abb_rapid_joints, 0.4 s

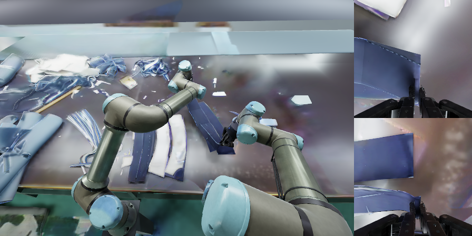R joints 64 -108 132 -108 -76 -115, 354 -252 155, 0 26 -97, -100 1 0, 9. L joints 55 -43 56 -123 -89 22, 797 -86 159, 29 -17 -94, 81 57 15, 9. Camera -93 1 915, 65 2 -76, 1 -100 -2
T_ROB_R: MoveAbsJ [64.3,-108.0,131.8,-108.0,-76.3,-115.1], vmax, fine, tool0;
T_ROB_R: g_MoveTo 8.8;
T_ROB_L: MoveAbsJ [55.1,-42.9,56.3,-123.2,-89.2,22.1], vmax, fine, tool0;
T_ROB_L: g_MoveTo 8.6;

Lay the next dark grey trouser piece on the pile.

T_ROB_R: MoveAbsJ [61.0,-105.7,130.4,-108.0,-76.7,-119.5], vmax, fine, tool0;
T_ROB_R: g_MoveTo 0.5;
T_ROB_L: MoveAbsJ [53.9,-40.7,53.5,-122.6,-87.8,20.1], vmax, fine, tool0;
T_ROB_L: g_MoveTo 0.0;
